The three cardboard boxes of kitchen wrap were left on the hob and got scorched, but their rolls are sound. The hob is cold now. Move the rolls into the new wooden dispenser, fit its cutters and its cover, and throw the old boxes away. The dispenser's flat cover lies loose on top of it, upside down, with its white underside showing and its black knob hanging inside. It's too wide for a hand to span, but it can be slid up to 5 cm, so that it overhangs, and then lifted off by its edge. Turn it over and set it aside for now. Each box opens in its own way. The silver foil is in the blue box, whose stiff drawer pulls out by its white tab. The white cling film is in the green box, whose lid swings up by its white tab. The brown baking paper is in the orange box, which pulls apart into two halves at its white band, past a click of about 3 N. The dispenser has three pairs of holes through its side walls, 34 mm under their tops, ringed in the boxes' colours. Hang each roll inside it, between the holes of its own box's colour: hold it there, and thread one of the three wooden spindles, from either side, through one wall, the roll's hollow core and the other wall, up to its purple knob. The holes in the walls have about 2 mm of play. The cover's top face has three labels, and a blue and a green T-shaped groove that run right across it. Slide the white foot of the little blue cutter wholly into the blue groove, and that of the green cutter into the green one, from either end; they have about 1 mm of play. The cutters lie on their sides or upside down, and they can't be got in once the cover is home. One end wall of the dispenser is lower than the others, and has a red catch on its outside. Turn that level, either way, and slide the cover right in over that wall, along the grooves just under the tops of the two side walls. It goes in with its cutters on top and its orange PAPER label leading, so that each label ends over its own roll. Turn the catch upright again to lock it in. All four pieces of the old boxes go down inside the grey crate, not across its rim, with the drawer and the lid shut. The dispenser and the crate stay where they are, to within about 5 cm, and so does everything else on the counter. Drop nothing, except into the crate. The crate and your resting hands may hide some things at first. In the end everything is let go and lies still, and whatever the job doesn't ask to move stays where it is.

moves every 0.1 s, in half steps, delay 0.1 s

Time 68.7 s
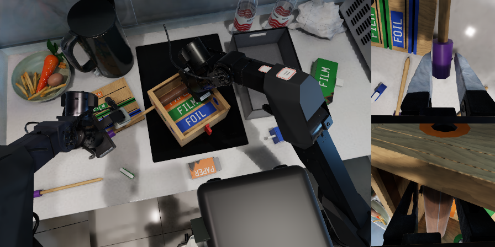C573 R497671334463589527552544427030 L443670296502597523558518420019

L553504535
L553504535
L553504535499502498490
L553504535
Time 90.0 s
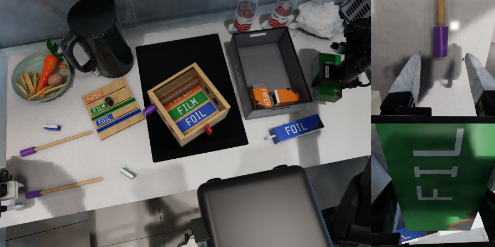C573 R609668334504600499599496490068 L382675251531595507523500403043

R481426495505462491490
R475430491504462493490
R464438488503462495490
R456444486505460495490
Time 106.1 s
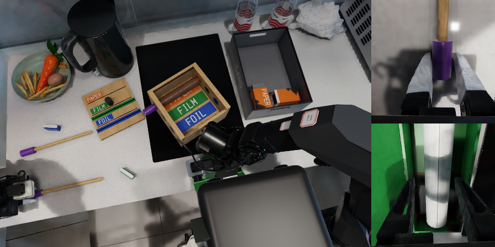C573 R520677273482598497478499597037 L385686252530595508524500403019

R501520498
R500518500
R501520498
R502520499
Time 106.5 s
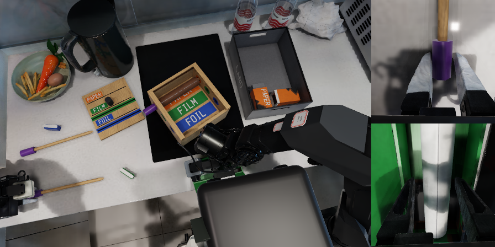C573 R519681272482598496478499597037 L385686252530595508524500403019

R501520498
R501520498
R501516498
R502510499500500500463
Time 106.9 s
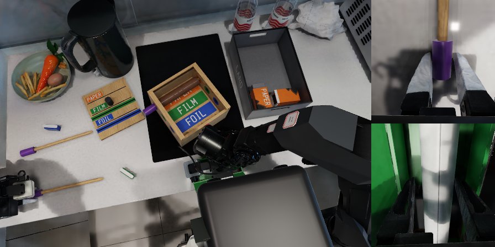C573 R519684272483598496477500597037 L385686252530595508524500403019

R502504501500500500463
R504502501500500500472
R504502499500500500471
R504502499498500499471
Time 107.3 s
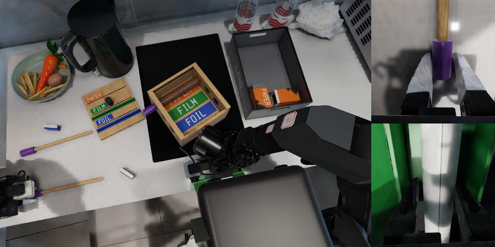C573 R519684272482598497478499597030 L385686252530595508524500403019

R502504499
R502504501
R504502501
R502502501
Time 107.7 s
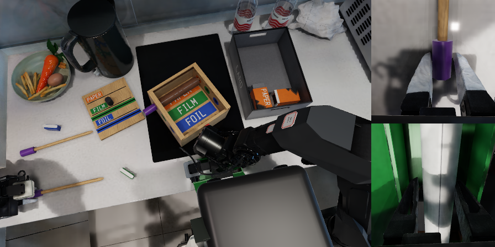C573 R519684272482598496478500597030 L385686252530595508524500403019

hold
hold
hold
R502490501 L506472502
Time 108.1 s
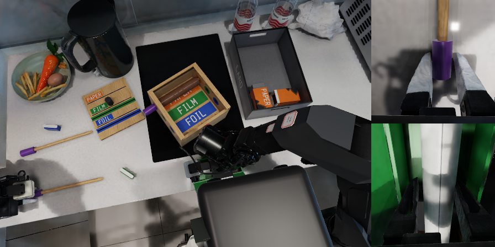C573 R519684272482598496478500597030 L385686252530595508524500403019

R502478501 L514444502501500498490
R500472500 L537442510501498496490
R496470501 L551454518501494496490
R489468503503500505490 L567464520502494492490
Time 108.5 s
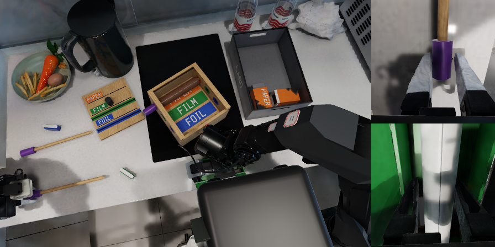C573 R521682272485599494477502597030 L392677253533594507527498404020

R489476503503500505490 L547476510500498494490
R489468501503500505490 L542484522495492497490
R491458502 L548488538488482497490
R489458503502500507490 L546490537493490496490
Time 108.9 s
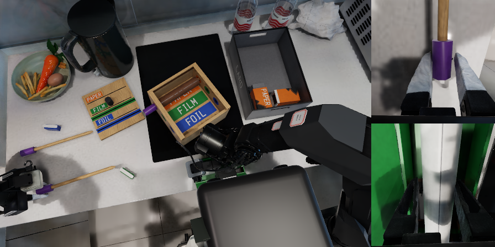C573 R521678272486599494477502597030 L402674257537593506536492407020

R480446520508498508490 L543490534494490498490
R477434533512494509490 L542492536490484499490
R471428538513492512490 L544490537492488500490
R470430544513492512490 L546490537494490498490
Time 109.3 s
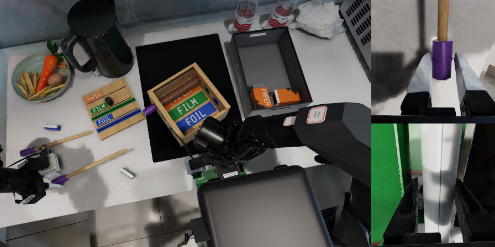C573 R519669276484599499473497596030 L412673263539592503545483412020

R468434549515492512490 L550490538494490498490
R467434553515492512490 L554490539494490500490
R478450536511494511490 L534492528
R477456541511494511490 L538492527500498500490
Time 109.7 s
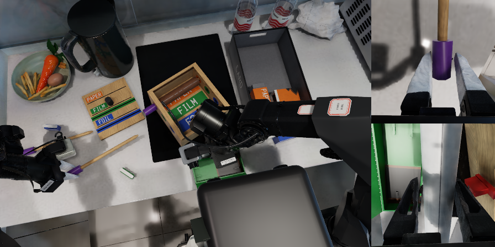C573 R514660285479598505467488594030 L421672269540592500551478417020

R472454550516490510490 L552492530497494497490
R465448563519490513490 L569490535497496497490
R475460541512494509490 L545492526
R475472547514494510490 L534492521502502501490
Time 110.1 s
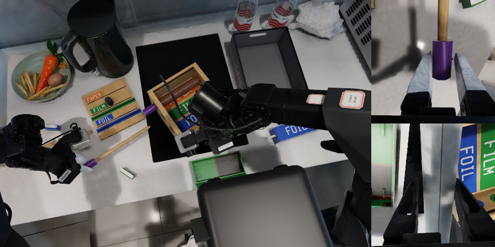C573 R510653294474596512462478590030 L432671273542591498554473420020

R470480558518488511490 L533492523500498500490
R464480573521488514490 L543492526
R473482547513494512490 L526494517
R474492545511494511490 L508498510
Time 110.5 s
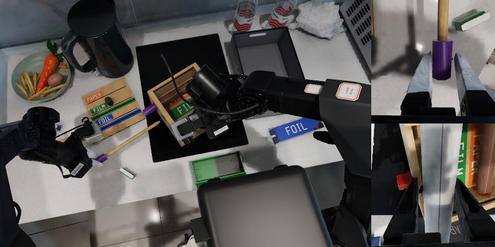C573 R506652305469593520456467584030 L438671276542591498555472421020

R471500548514490510490 L498498506
R471500554516492510490 L496498507
R476500543514494510490 L497498505
R480494528510496509490 L497498505
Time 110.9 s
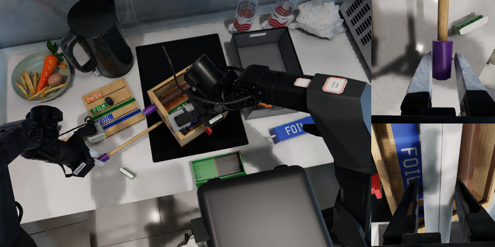C573 R502655313464590525452459577030 L438670276542591498555473421020

R484492523508496508490 L497498503
R484490521506496508490
R484490523506496508490
R485490519506496508490
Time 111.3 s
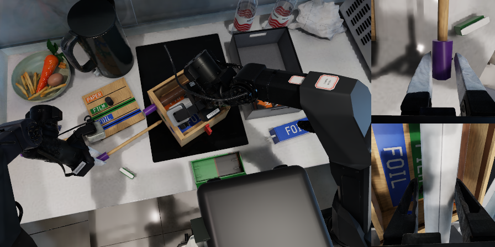C573 R500656317461588527450455574030 L438670277542591498555473421020

R485490517506498508490
R486490515507498506490
R486490515507496506490
R486486513506498508490
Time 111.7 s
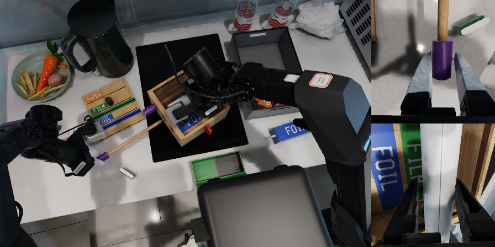C573 R499657319460587528449453572030 L438670277542591498555473421020

R490486508504500507490
R493486502
R494484500
R494484500
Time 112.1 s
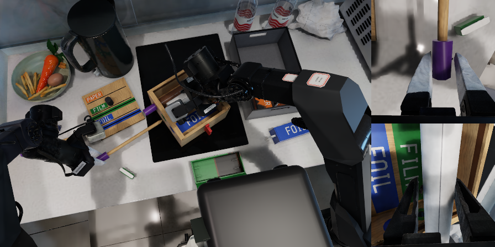C573 R498657321459586529450452572030 L438670277542591498555473421020

R494484500
R496486501
R496488501
R498496501
R498500499
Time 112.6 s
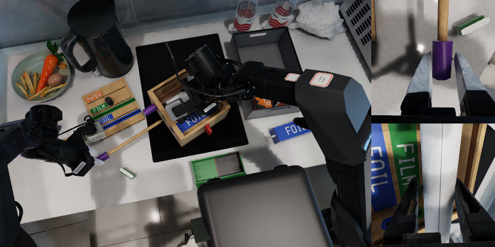C573 R498655321457585530451450571030 L438670277542591498555473421020

hold
R500512500
R498524499
R501538498
R502546499
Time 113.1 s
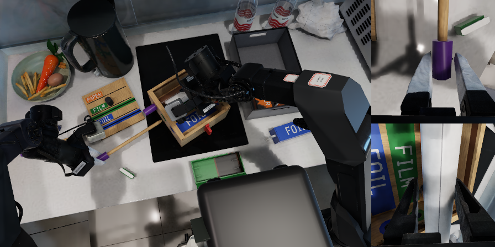C573 R497657321456584531451448571030 L438670277542591498555473421020

R502536499
R504532499
R502528501
R502528501
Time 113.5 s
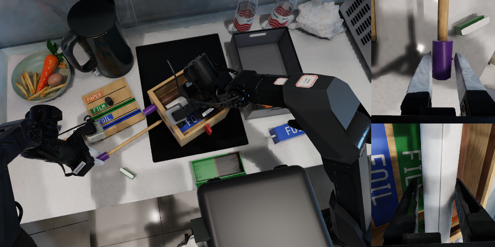C573 R497663321456585531451449571030 L438670277542591498555473421020

R502520501
R502520499
R502518501
R502520501
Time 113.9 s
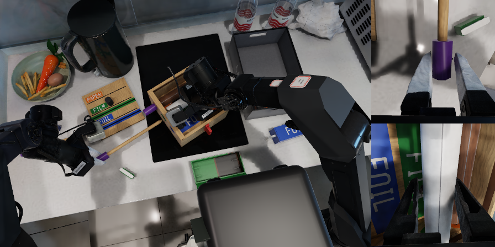C573 R497667321456585530451449571030 L438670277542591498555473421020

R502520501
R502520501
R502518501
R502512501
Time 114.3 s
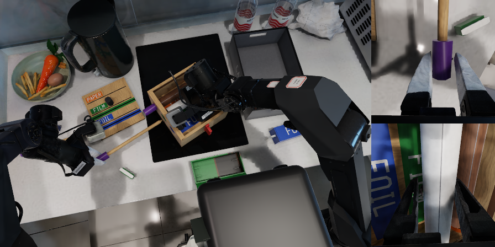C573 R497669321456585531451449571030 L438670277542591498555473421020

R502506501
R502504501
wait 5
L505502505500498500490
L510502509
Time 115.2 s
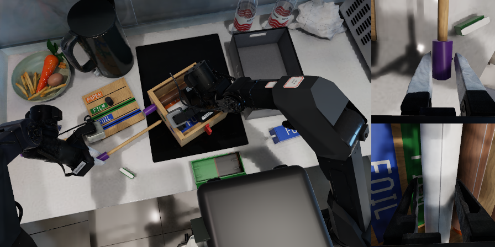C573 R497670321457585530451450571030 L438670277542591499556473421020

L511502511
L514502510
L514502510
L516504509
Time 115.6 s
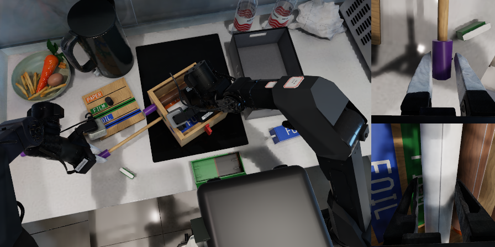C573 R497670321457585530451450571030 L440670279541591500556474422020

L518504509
L518504509
L512504507
L511502507
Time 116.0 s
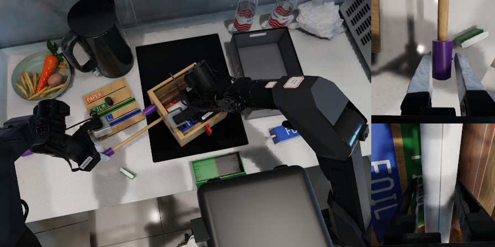C573 R497670321457585530451450571030 L442670280542591499556474421020

L512502509
L516502510
L518502511
L512502507
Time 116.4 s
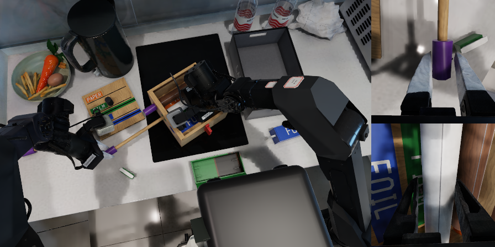C573 R497670321457585530451450571030 L444670282542591499556474421020

L507504504
L503504503
L503502503
L504502501
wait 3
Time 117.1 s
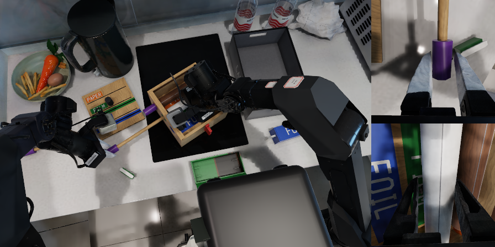C573 R497670321457585530451450571030 L445670282542591499556474421020

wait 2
L518500511
L535500524
L547502533
L549502534
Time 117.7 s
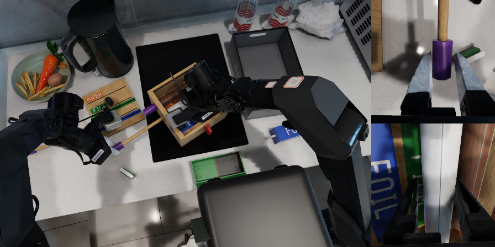C573 R497670321457585530451450571030 L450670286542591499556474422020

L551502534
L551502534
L549502534
L549502534
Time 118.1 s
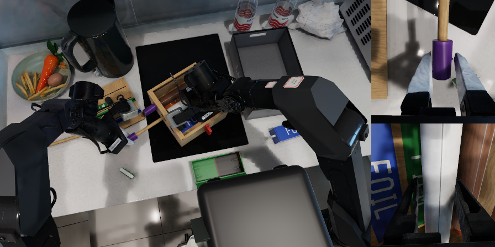C573 R497670321457585530451450571030 L460670293542591500556474422019

L549502532
L549502532
L530502518
L521502514
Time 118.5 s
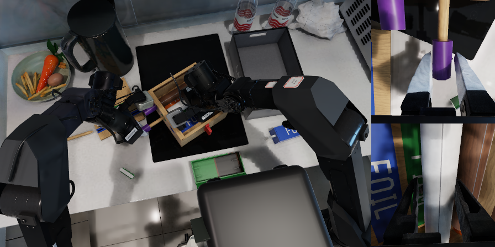C573 R497670321457585530451450571030 L469670299542591500556474421019

L518502511
L523500514
L525502515
L522502512
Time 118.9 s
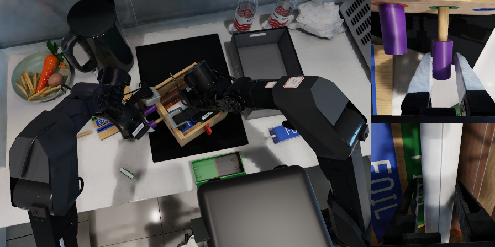C573 R497670321457585530451450571030 L473670302542591500556474421019

L518502511
L514502508
L507500504
L508500502
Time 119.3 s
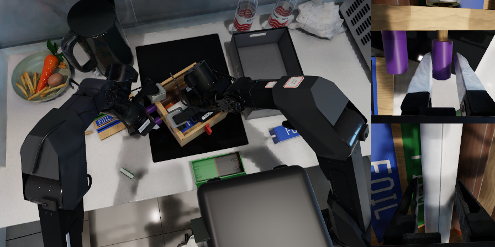C573 R497670321457585530451450571030 L476670304542591500556474421019

L509500505
L512500507
L511500505
L506500502
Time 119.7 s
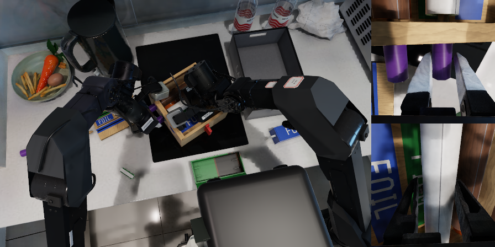C573 R497670321457585530451450571030 L478670305542591500556474421019

hold
hold
hold
R500500500500500500514 L502500501498502499514
R500500500500500500508 L502500501498502499513
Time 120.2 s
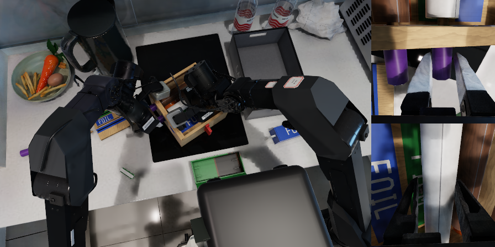C573 R497670321457585530451450571031 L478670305542591499556474421021

R500500500500500500505 L500502500500500500510
L499502498
hold
hold
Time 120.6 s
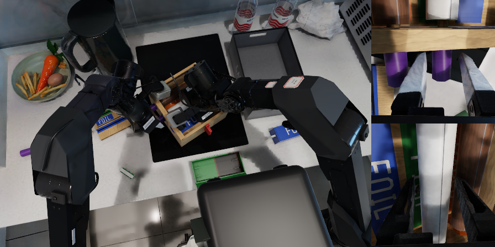C573 R497670321457585530451450571037 L478670306542591499556474421031

hold
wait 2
R510480492 L488486497
R521460485 L479472494
R527442478498500501500 L469470492503502497500
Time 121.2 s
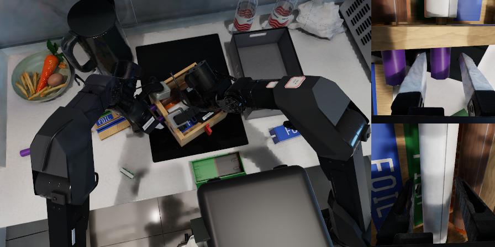C573 R499668320457585530450450571037 L477669304541591497555473421031

R530436475 L462474494506502493500
R529442460492504498500 L461488490504500493500
R528448448485506496500 L468502487504500493500
R522454450485506496500 L474506487504502493500
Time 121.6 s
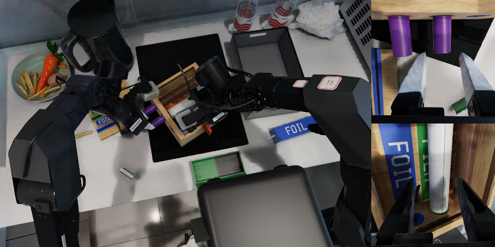C573 R506658312459588525452456576037 L471666303546589500553473419031

R521454452484506498463 L476508483506502491500
R522450450484506498463 L472508480509502490500
R524448448484506498478 L472508474507502489500
R523450446484508498500 L478510473509502488540
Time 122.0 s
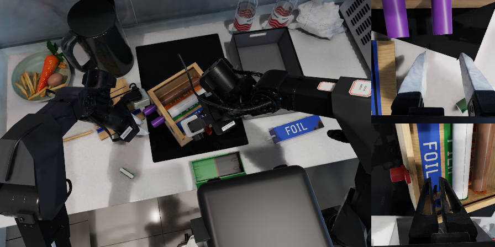C573 R511650302463592516454467583000 L467669299552585502548473417031

R526454443482508497500 L486512474511502489540
R524458442482506497500 L489512470511502489540
R526466441482508497500 L499512473511502489526
R528476435480508499500 L507514475514502487513
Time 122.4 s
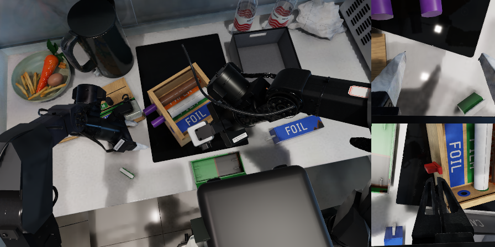C573 R516642291466594506460480589000 L465671294559580508544476414086

R530480434478508496500 L513514474514504487500
R535496433479508494500 L515512473511504489500
R533508432478508496500 L519510474513504489500
R535514433479506494500 L523508475513504489500
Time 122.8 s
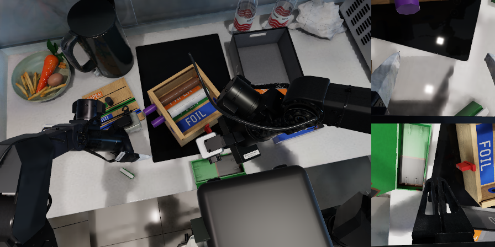C573 R522641278468595493466495594000 L469674289566574514540481411089

R532522436481506495500 L525506469511504489500
R529530437480508497500 L528502466512506487500
R531534438481508495500 L526500464513506489500
R532536440481506495500 L528502464513506491500
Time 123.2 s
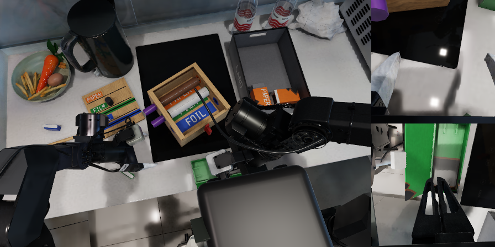C573 R528646266471594482472510595000 L473675284572567518536486408089

R531538440481506495500 L533500463511506489500
R530538442481508495500 L533500463509506490500
R529536446483506495500 L542504459511508490500
R528534448485506496500 L553504456513510489500
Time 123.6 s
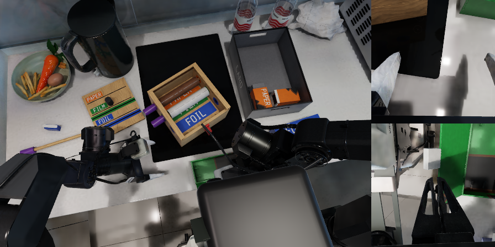C573 R533654255472591471477523595000 L480675278577560521531492405089

R517520467490504497500 L557508457510510492500
R507508488 L551512464507510496500
L545510473505508497500
L532510480502504499500
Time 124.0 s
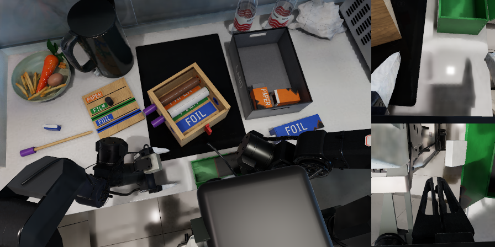C573 R535657251473590467479528594000 L490676272581555520525498403089

L525508484502504499500
L522506487
L520504489501502498500
L518504488
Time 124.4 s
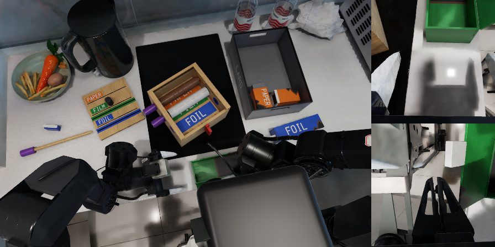C573 R535657251473590467479528594000 L495676270582553519523499403089

L513504489502502501500
L513504489
L515504492501502498500
L513504491
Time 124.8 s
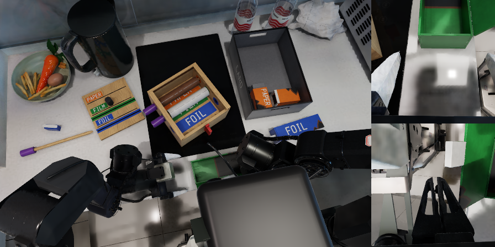C573 R535656251473590467479528594000 L497677268583553519522500403089

L506504493
L503502495
hold
hold
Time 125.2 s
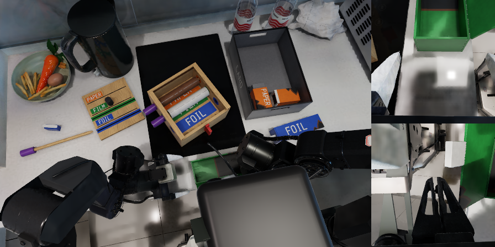C573 R535656251473590467479528594000 L498677267583552519522500402089

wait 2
L518512503
L535522507
R502518499 L545530508
R504538499 L546530512
